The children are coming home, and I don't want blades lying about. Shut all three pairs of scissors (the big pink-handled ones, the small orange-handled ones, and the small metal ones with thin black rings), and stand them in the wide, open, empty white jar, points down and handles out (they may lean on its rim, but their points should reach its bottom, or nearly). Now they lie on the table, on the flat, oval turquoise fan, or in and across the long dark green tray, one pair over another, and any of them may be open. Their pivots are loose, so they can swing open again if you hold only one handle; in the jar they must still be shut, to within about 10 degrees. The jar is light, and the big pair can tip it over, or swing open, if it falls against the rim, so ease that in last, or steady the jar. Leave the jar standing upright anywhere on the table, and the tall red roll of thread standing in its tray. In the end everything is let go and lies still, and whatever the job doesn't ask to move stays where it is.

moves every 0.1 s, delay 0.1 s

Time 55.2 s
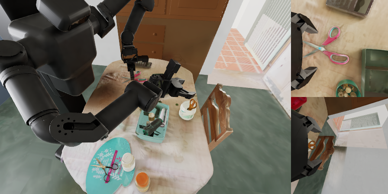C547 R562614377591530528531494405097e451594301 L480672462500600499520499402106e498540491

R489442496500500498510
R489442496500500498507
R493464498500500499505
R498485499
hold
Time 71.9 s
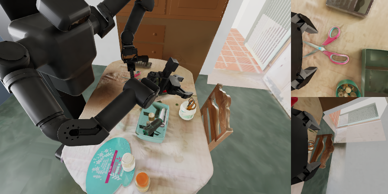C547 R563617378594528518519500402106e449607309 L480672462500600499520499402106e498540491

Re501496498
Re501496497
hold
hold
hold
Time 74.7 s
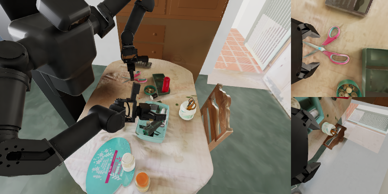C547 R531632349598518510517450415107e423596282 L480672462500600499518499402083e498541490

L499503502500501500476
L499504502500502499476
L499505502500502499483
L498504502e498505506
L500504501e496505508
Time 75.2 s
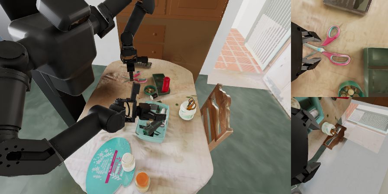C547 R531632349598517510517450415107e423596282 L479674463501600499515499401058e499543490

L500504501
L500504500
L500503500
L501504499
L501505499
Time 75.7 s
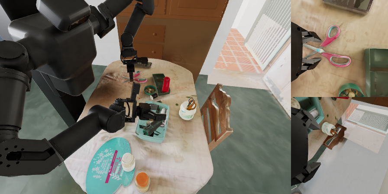C547 R531632349598517510517450415107e423596282 L479676463500600499515499401058e499545492

L500505500
L500503500
L500503499
L500500500
hold
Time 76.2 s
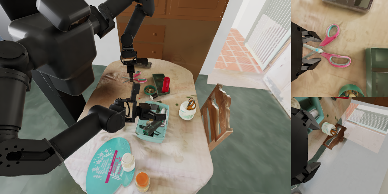C547 R531632349598517510517450415107e423596282 L479677463501600500515499401059e499546493

L500499500
hold
L500498500500500500488
L500497500500500500488
L500496499500500500479
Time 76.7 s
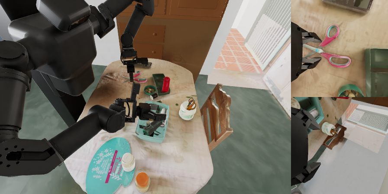C547 R531632349598517510517450415107e423596282 L479676463501600499515499401049e499546493

L499497499500500500484
L499497500500500500471
L500498500500500500478
L500499499500500500479
L500499499500500500488
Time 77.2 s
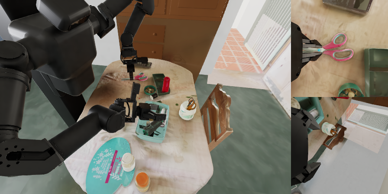C547 R531632349598517510517450415107e423596282 L479675463501600500516499401016e499544492

L500499500500500500490
L500499499500501500491
L500500499500500500491
L499500500e497500504
hold
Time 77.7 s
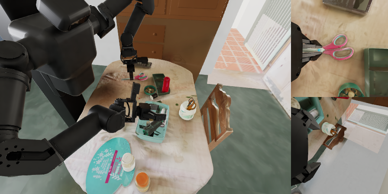C547 R531632349598517510517450415107e423596282 L479675463501600500515500401016e499544492

hold
hold
hold
L500500500500500500539
L500500500500500500539
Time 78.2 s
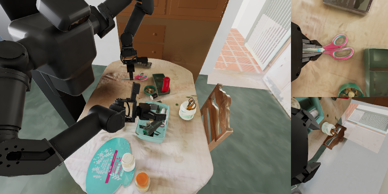C547 R531632349598517510517450415107e423596282 L479675463501600500515500401024e498544493

L506500501500500500540
L512501503500500500540
L515501504500500499540
L516501503500500499537
L516502503500500500522
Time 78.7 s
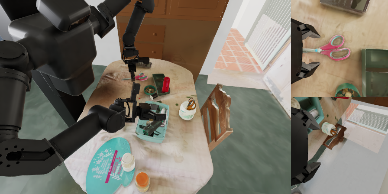C547 R531632349598517510517450415107e423596282 L482676464500600499516499401096e498543493

L516502503500500499510
L516502503
L515503504
L515503503500499499500
L515503503e498501504
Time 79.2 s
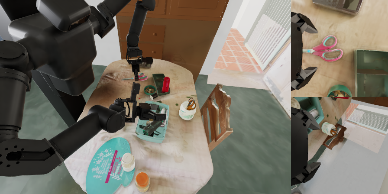C547 R531632349598517510517450415107e423596282 L489677466500600499517499401106e497542493

L516503502500499500500
L514503502
L515503503500498499500
L514504503
L513503502
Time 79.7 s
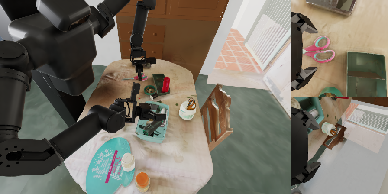C547 R531632349598517510517450415107e423596282 L495679467500600499519499402106e497542493

L512504502500499500500
L513506503
L510505502
L504505501e497507507
L501507500e497510509
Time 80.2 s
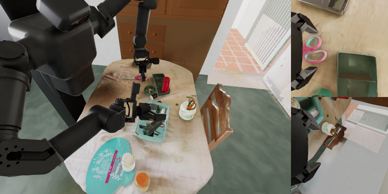C547 R531632349598517510517450415107e423596282 L499681469500600500519500402106e497544494

L502505500
L502502500
L501499500
L501497500
L501496500500499500491
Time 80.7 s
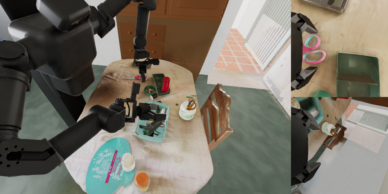C547 R531632349598517510517450415107e423596282 L500682468500600499520499402106e497545496

L500496500500499500491
L500496500500500500488
L501496501500500500493
L501496501500500500490
L500497500500500500493
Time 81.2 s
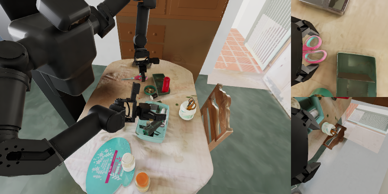C547 R531632349598517510517450415107e423596282 L500680468500600499520499402092e496544496

L500499500500500500460
L500500500500500500460e497501505
L501495501500500500460e495496504
L501490500500500500460
L501468500
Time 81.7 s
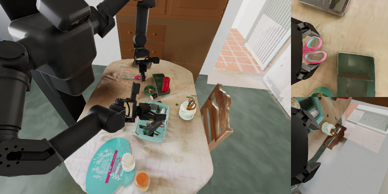C547 R531632349598517510517450415107e423596282 L500678468500600499520499402088e493538495

L500449500
L504441501
L504441501
L505440501e451451492
L505441501e446458493
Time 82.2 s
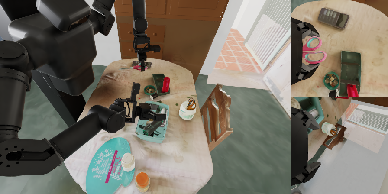C547 R531632349598517510517450415107e423596282 L499650468498600499520500402088e481517489

L505465500
L504489500
hold
hold
hold
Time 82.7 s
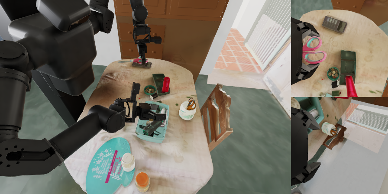C547 R531632349598517510517450415107e423596282 L500641468500600499520499402088e471508486

hold
L505499503502500499490e500500499
L518498508505502496490e505499495
L538495513510505492490e511499489
L557491516515507488490e517500483
L574486512518509484490e522501477
L586480503519510481490e527503473
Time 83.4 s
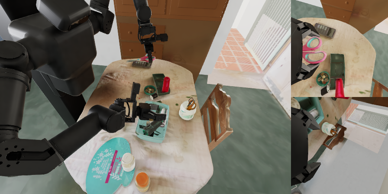C547 R531632349598517510517450415107e423596282 L522637475517597519513517402088e477509480

L594473488519511479490e529507469
L598468470517511477490e531510466
L597465449514511475490e532514463
L589464430510510475490e532518462
L577465414505509475490e531523462
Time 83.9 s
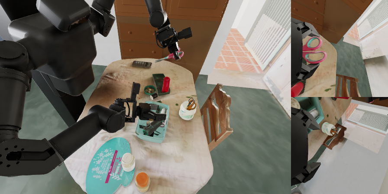C547 R531632349598517510517450415107e423596282 L571619458559571539511541409088e491514464

L562468405500507476490e529526462
L545473401496504478490e526529462
L530478404492502481490e523531464
L516483411489500485490e519531468
L506487423487497488490e516531471
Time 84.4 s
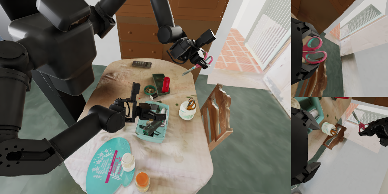C547 R531632349598517510517450415107e423596282 L592605417582546533520531407088e503526447

L500492435486495491490e513529475
L496496449486494494490e510527479
L494499461488495497490e507522484
L495500473491496499490e504516488
L497501485495497499490e502510493
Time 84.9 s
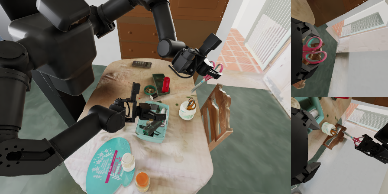C547 R531632349598517510517450415107e423596282 L592601390585543532532507406088e508538437

L499500494e501505497
L500500498
hold
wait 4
L499506499
L498512499
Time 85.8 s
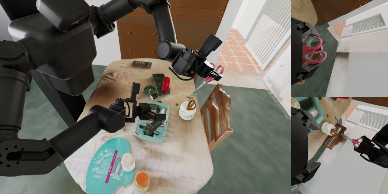C547 R531632349598517510517450415107e423596282 L591601387584543532534504406088e509541435

L496516499
L497515499
L496515499
L496515499500500500490
L497516499
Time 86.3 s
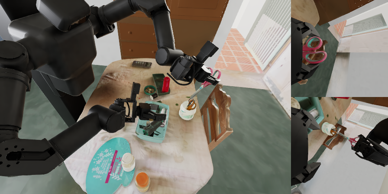C547 R531632349598517510517450415107e423596282 L590608387584543532534503406088e510545433

L497516499
L497515500
L497514500
L497515499
L497514499499500500490
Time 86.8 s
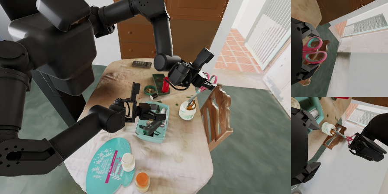C547 R531632349598517510517450415107e423596282 L588615386584543532534503406088e511549431

L497515499
L497516499
L497516499
L497514499
L497514499
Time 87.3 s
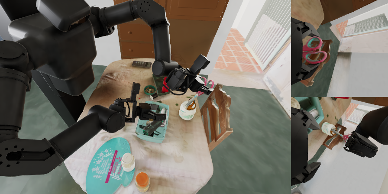C547 R531632349598517510517450415107e423596282 L587622386584543532535502406088e511554429

L497514499e502514501
L497515499e502515501
L497516500
L497514500
L497514499
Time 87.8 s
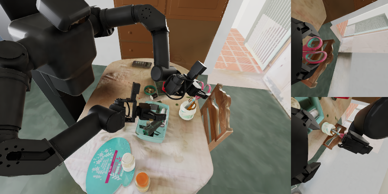C547 R531632349598517510517450415107e423596282 L585629385584543532535502406088e512560429

L497515499
L497515499500500499490
L498514499
L498514500
L498511500
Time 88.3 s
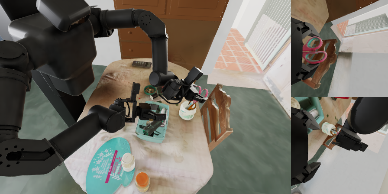C547 R531632349598517510517450415107e423596282 L584635384584543532535502406088e511565427

L498509499
L499505499e501506503
L499502500e502504504
L500502502499500501514
L500501501500500501506
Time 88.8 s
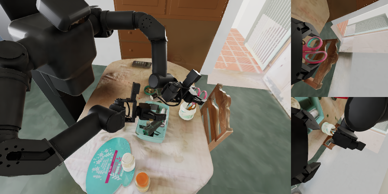C547 R531632349598517510517450415107e423596282 L583638384585543532535501406089e511568426

hold
hold
hold
hold
L500501500500500500512
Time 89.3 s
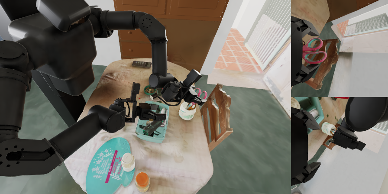C547 R531632349598517510517450415107e423596282 L583638384585543532535502406095e512568427

L500500500500500500512
L500500500500500500509
hold
hold
hold
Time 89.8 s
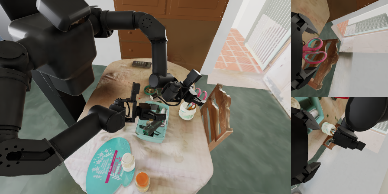C547 R531632349598517510517450415107e423596282 L583638384584543532535502406106e512566427

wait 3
L494493498
L488486495
L487474493
L487466493
L488457493
L489453495
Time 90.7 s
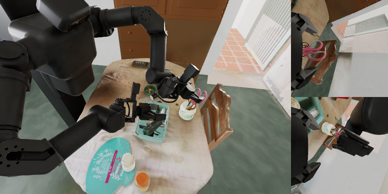C547 R531632349598517510517450415107e423596282 L576626382584543532535502406106e511559427

L495471497
L500489499
Le498496498
Le498496498
hold
